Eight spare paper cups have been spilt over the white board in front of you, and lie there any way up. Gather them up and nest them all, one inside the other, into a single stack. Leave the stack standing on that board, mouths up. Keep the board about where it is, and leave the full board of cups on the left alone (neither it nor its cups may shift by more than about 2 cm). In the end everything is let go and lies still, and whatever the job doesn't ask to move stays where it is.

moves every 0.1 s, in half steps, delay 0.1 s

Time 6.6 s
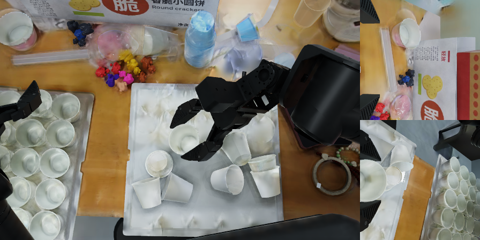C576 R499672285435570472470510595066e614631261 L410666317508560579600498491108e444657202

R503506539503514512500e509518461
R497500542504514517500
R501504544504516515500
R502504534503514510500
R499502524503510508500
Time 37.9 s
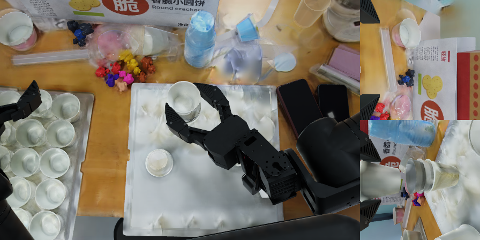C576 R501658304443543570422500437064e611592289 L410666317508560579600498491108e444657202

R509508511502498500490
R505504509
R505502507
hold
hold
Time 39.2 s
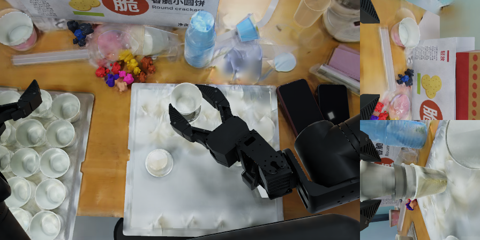C576 R502668305443542570423501437064e611597288 L410666317508560579600498491108e442657201

R500514498500500500516 L502500500
R499506496500500500516
R499504496500500500514
R498502498500500502506 Le479494487
R507484491498500500506 L515504490500510500468e473492473
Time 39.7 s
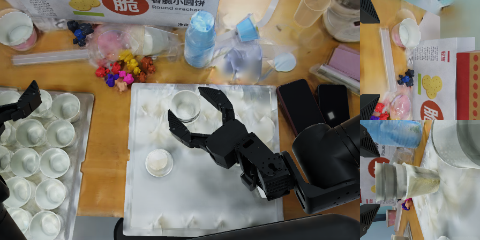C576 R502670305443542570423501437079e611599287 L410666317508560580600498491108e441656199

R515464480 L529508477500520502468
R534450482e552474474 L546512469498528502472
R550452488e572470456 L555512462498534502486
R539470497 L537508474500522502500
R543482507 L531508478500518500500
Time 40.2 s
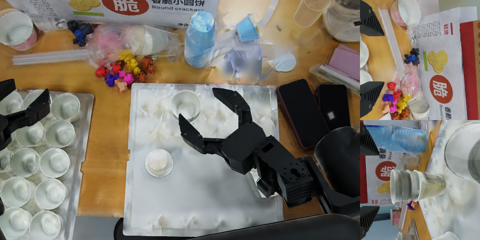C576 R509661301443543570422500437084e622593280 L421668310525561575595499469076e435653190

R559488515 L541506475500526500500e472484468
R566490522 L539508475500526500500e470482468
R566490524 L538512472498524502500
R570490525 L544510471498526500500
R570492525 L544510473500526500500
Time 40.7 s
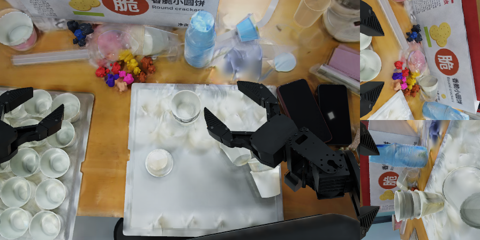C576 R524659305442543569424500435084e637588262 L432669304541561568586500448076e430650184

R569488527 L544510473500524500500
R571488527 L548510472498526500500
R569488529 L543508475498526500500
R569486529 L543508475500526500500
R571486529e510488415 L546510471500526500500
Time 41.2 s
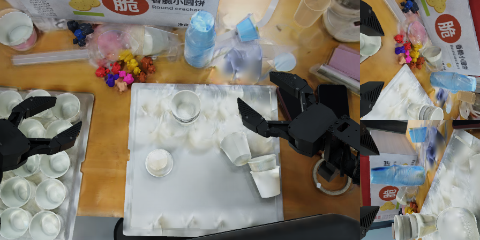C576 R539657310442543569424500435084e648588233 L442671297554562556571501430076e426648181

R571490527e506480436 L544510473500524500500
R568494522 L550508470498530500500
R568496520 L561510465498536500500
R546498516 L541506479500522498500
R521500509 L541506477500522498500
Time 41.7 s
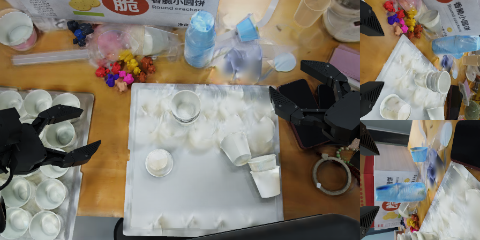C576 R555655315443543570423500437084e649586218 L454674289566563540551501414076e422645181

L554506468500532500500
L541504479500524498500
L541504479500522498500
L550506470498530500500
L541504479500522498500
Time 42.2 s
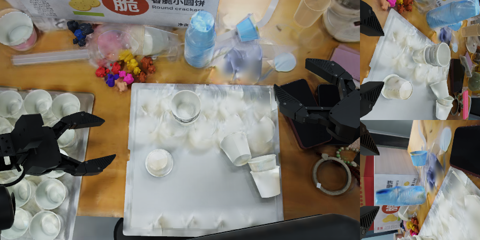C576 R555655315443543570423500437084e649586217 L464676282573564525532501405076e419644183

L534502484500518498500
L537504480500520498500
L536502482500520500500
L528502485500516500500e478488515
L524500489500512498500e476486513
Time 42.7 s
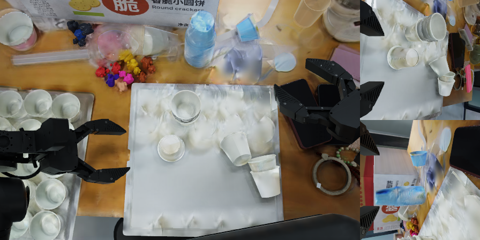C576 R555655315443543570423500437084e649586217 L474678276575565509512501401076e416644187

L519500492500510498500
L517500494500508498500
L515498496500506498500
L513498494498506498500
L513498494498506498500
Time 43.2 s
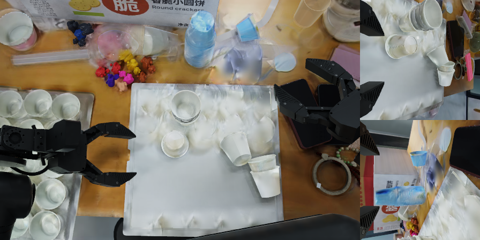C576 R555655315443543570423500437084e649586217 L477678274576565503504500400076e414642190

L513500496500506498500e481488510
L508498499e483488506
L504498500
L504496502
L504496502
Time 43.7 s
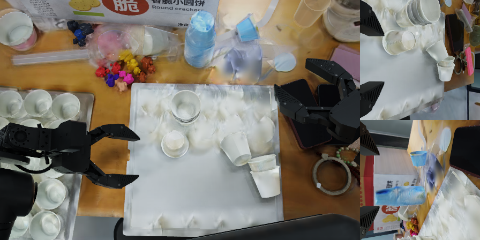C576 R555655315443543570423500437084e649586217 L478679273576565501501500400076e412641191

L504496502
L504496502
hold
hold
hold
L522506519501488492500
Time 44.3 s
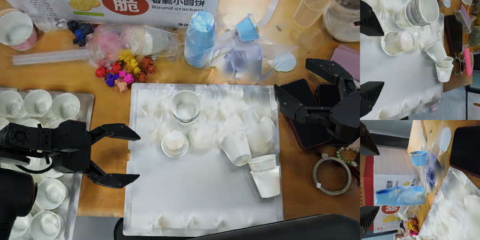C576 R555655315443543570423500437084e649586217 L479678273576565501501500400076e414642191

L544512538502478484500
L558518537500478480500
L560522536500480482500
L543516523499488488500
L545524512499496494500
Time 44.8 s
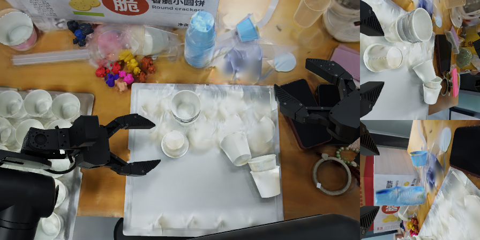C576 R555655315443543570423500437084e649586217 L491682282583554515518500402076e422648190

L553534515
L542522505
L526512503
L521512507
L518508504500500500472
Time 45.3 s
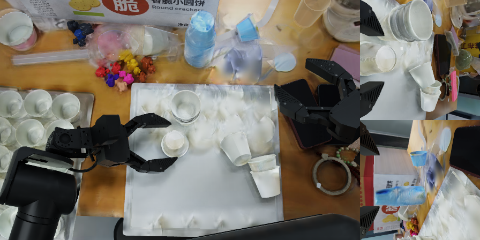C576 R555655315443543570423500437084e649586217 L499688284583553516519500402076e426650192

L508502501500500500472
L502500502500500500477
L502500502500500500491
L502500502500500500494
L502500500500500500494
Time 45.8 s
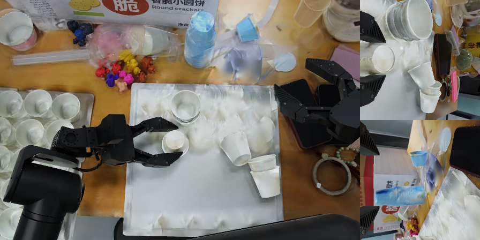C576 R555655315443543570423500437084e649586217 L500688285583554516518500402055e426650193

L501478492504502500494
L498454484506504503504
L493442479513512508500
L493444479521518513500
L496468487513512510500
L498486498503504504500
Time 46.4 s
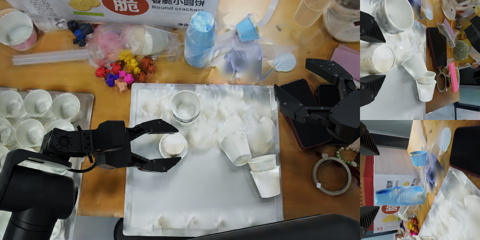C576 R555655315443543570423500437084e649586217 L500677280581557514509511401055e423648192

hold
hold
hold
hold
L500500496511512507500
L501502492522522515500
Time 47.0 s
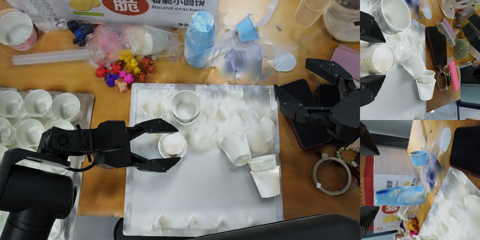C576 R555655315443543570423500437084e649586217 L499677280580559513506514401055e421648193

L501502492526526517500
L501504490524526517500
L501502492524526517500
L501502492526526517500
L503502492526526517500
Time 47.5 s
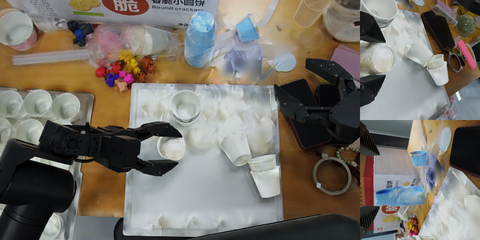C576 R555655315443543570423500437084e649586217 L499678278572569510480535408055e416645198

L503502490526526517500
L503502492524526517500
L501500492524526517500
L501500492526526517500
L503500492526526517500
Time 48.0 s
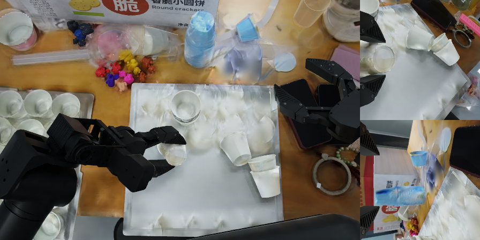C576 R555655315443543570423500437084e649586217 L499679276563577511454549426055e413643203

L503502490524526517500
L503500492524526517500
L503500492526526517500
L503500492526528517500
L503502490526528517500
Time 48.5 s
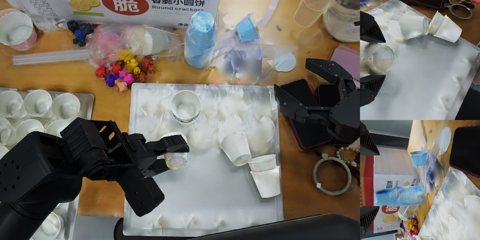C576 R555655315443543570423500437084e649586217 L500680274553583516431553451055e411641207

L501500492526526517500
L503500490524526517500
L503500490524526517500
L503500490524526517500
L503500490526526517500
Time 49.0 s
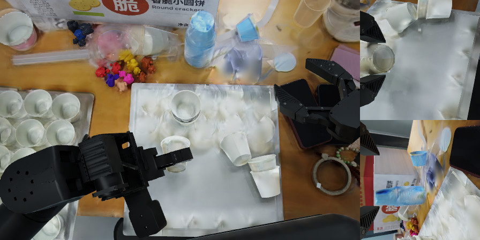C576 R555655315443543570423500437084e649586217 L500680272544587525415548481055e410640210

L503500492526526517500
L503500490524526517500
L503500490524526517500
L503500490524528517500
L503502490524528517500
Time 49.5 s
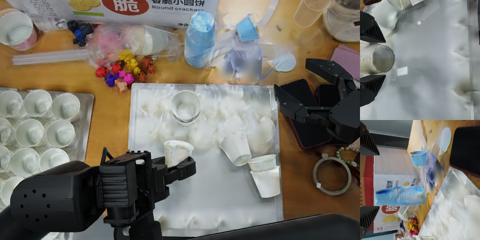C576 R555655315443543570423500437084e649586217 L500681270537586535407535512055e410639213

L503502492526526517500
L505500489524526517500
L506500487524526517500
L505500491524526517500
L507500489524528515500
